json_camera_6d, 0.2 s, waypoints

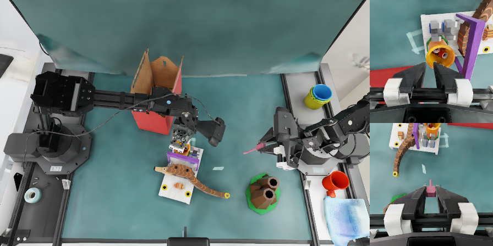R 232 71 735, -60 25 76, 13 -90 41, 15. L -6 52 849, -5 46 89, -34 83 -45, 13. Camera 906, -1 -42 -91
{"right": {"position": [0.232, 0.071, 0.735], "rotation": [-0.787, -0.343, -0.512, 0.130, -0.904, 0.406], "gripper": 0.015}, "left": {"position": [-0.006, 0.052, 0.849], "rotation": [0.938, 0.324, -0.122, -0.343, 0.825, -0.449], "gripper": 0.013}}

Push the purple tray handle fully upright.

{"right": {"position": [0.233, 0.071, 0.735], "rotation": [-0.787, -0.342, -0.513, 0.129, -0.905, 0.406], "gripper": 0.000}, "left": {"position": [-0.004, 0.041, 0.800], "rotation": [0.947, 0.273, -0.170, -0.321, 0.847, -0.425], "gripper": 0.020}}
